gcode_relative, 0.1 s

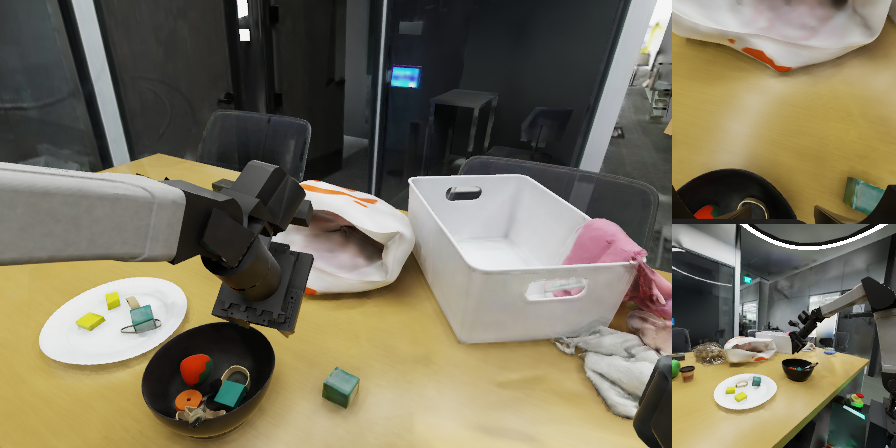R 439 -65 109, 61 13 -78, 14 -99 -6, 55. Camera 90 -300 483, 83 32 -46, 37 -93 1

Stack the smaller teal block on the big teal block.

G91 G1 X-1.1 Y27.0 Z-1.2 A-0.1 B-0.7 C6.0 S55.6
